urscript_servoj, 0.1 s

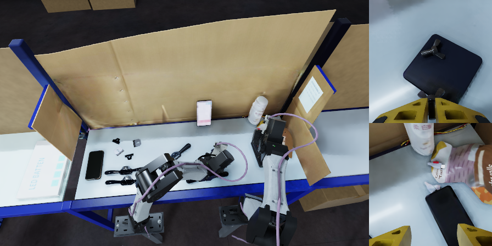R joints -22 58 49 -37 0 0, 276 -341 187, 65 -26 -72, -38 -93 0, 37. L joints -65 111 61 -1 -29 -26, 267 -147 38, 67 -29 -68, -45 -89 -7, 6. Camera -158 28 970, 57 -3 -82, -8 -100 -2
servoj([-0.3813, 1.0084, 0.8588, -0.6486, 0.0013, 0.0025]) # right
rq_move(154) # right
servoj([-1.1287, 1.9426, 1.0628, -0.0170, -0.5062, -0.4492]) # left
rq_move(240) # left

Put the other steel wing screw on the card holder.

rq_move(153) # right
servoj([-1.1350, 1.9431, 1.0931, 0.0625, -0.5416, -0.4626]) # left
rq_move(255) # left
